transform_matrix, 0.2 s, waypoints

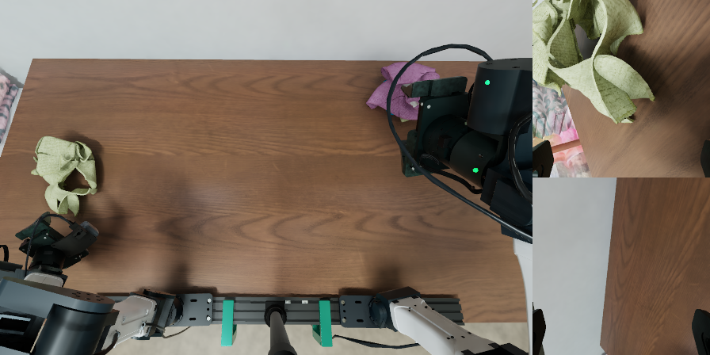R 310 -192 394, 73 9 -68, -67 -12 -73, 90. L 187 527 72, 77 30 -56, -44 -38 -81, 91. Camera 65 34 792, 34 -1 -94, 1 -100 1
right matrix: 0.153 -0.668 0.728 0.310 -0.988 -0.124 0.095 -0.192 0.026 -0.733 -0.679 0.394; gripper: 0.090
left matrix: 0.460 -0.444 0.769 0.187 -0.873 -0.384 0.301 0.527 0.161 -0.809 -0.565 0.072; gripper: 0.091

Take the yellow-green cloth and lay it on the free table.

right matrix: 0.154 -0.669 0.727 0.309 -0.988 -0.124 0.095 -0.192 0.027 -0.733 -0.680 0.394
left matrix: 0.426 -0.433 0.795 0.181 -0.900 -0.291 0.324 0.531 0.090 -0.853 -0.513 0.122
